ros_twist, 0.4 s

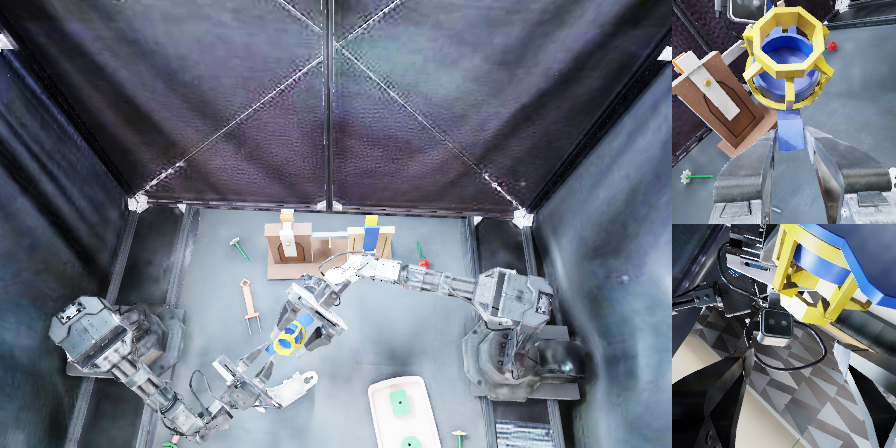R -38 64 288, -68 63 -36, -35 -72 -60, 61. L -36 114 186, 80 -58 -15, -58 -71 -40, 19. Camera -240 -37 1267, 44 1 -90, 4 -100 1

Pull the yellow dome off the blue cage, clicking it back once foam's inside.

right_twist: {linear: {x: 0.122, y: -0.110, z: -0.007}, angular: {x: -0.33, y: -0.09, z: -0.11}}
right_gripper: {position: 0.062}
left_twist: {linear: {x: 0.032, y: -0.083, z: -0.052}, angular: {x: 0.08, y: 1.05, z: 0.09}}
left_gripper: {position: 0.000}
